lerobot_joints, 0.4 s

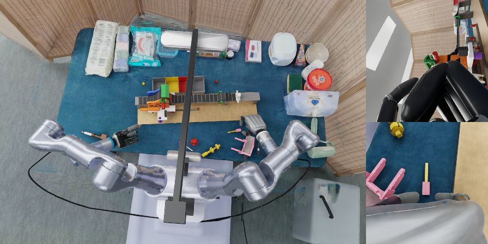R joints 44 -79 -29 -94 -62 74 -3, 307 -278 27, -14 48 -87, 96 28 0, 28, tips -12 99 118, -23 129 134, -28 81 85, -45 82 78, -63 85 73. L joints -26 -66 21 -96 105 55 -140, 247 227 125, 63 -69 35, 33 -16 -93, 25, tips -5 92 120, 14 119 146, 16 84 79, 34 89 74, 51 87 66. Camera -70 -10 1304, 29 3 -96, 9 -100 0
{"right_j1.pos": 44.0, "right_j2.pos": -78.7, "right_j3.pos": -29.4, "right_j4.pos": -94.1, "right_j5.pos": -62.2, "right_j6.pos": 74.3, "right_j7.pos": -2.6, "right_grip.pos": 27, "right_thumb_x.pos": -11.5, "right_thumb_y.pos": 99.0, "right_thumb_z.pos": 118.3, "right_index_x.pos": -23.4, "right_index_y.pos": 129.1, "right_index_z.pos": 134.0, "right_middle_x.pos": -28.1, "right_middle_y.pos": 81.5, "right_middle_z.pos": 85.1, "right_ring_x.pos": -45.1, "right_ring_y.pos": 82.5, "right_ring_z.pos": 77.7, "right_little_x.pos": -63.1, "right_little_y.pos": 85.3, "right_little_z.pos": 72.6, "left_j1.pos": -25.9, "left_j2.pos": -65.6, "left_j3.pos": 20.9, "left_j4.pos": -96.3, "left_j5.pos": 105.0, "left_j6.pos": 54.5, "left_j7.pos": -140.2, "left_grip.pos": 24, "left_thumb_x.pos": -4.6, "left_thumb_y.pos": 92.2, "left_thumb_z.pos": 119.9, "left_index_x.pos": 14.4, "left_index_y.pos": 119.3, "left_index_z.pos": 146.0, "left_middle_x.pos": 16.3, "left_middle_y.pos": 83.9, "left_middle_z.pos": 79.2, "left_ring_x.pos": 34.1, "left_ring_y.pos": 89.5, "left_ring_z.pos": 73.7, "left_little_x.pos": 51.4, "left_little_y.pos": 87.5, "left_little_z.pos": 66.3}

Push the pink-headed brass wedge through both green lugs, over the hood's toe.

{"right_j1.pos": 43.0, "right_j2.pos": -81.7, "right_j3.pos": -28.7, "right_j4.pos": -92.4, "right_j5.pos": -61.0, "right_j6.pos": 74.5, "right_j7.pos": -3.9, "right_grip.pos": 32, "right_thumb_x.pos": -11.3, "right_thumb_y.pos": 99.5, "right_thumb_z.pos": 117.5, "right_index_x.pos": -23.4, "right_index_y.pos": 128.4, "right_index_z.pos": 133.9, "right_middle_x.pos": -28.1, "right_middle_y.pos": 81.5, "right_middle_z.pos": 85.1, "right_ring_x.pos": -45.1, "right_ring_y.pos": 82.5, "right_ring_z.pos": 77.7, "right_little_x.pos": -63.1, "right_little_y.pos": 85.3, "right_little_z.pos": 72.6, "left_j1.pos": -25.9, "left_j2.pos": -65.6, "left_j3.pos": 20.9, "left_j4.pos": -96.3, "left_j5.pos": 105.1, "left_j6.pos": 54.6, "left_j7.pos": -140.2, "left_grip.pos": 23, "left_thumb_x.pos": -4.6, "left_thumb_y.pos": 92.1, "left_thumb_z.pos": 120.0, "left_index_x.pos": 14.4, "left_index_y.pos": 119.3, "left_index_z.pos": 146.0, "left_middle_x.pos": 16.2, "left_middle_y.pos": 84.0, "left_middle_z.pos": 79.2, "left_ring_x.pos": 34.1, "left_ring_y.pos": 89.5, "left_ring_z.pos": 73.7, "left_little_x.pos": 51.4, "left_little_y.pos": 87.5, "left_little_z.pos": 66.3}
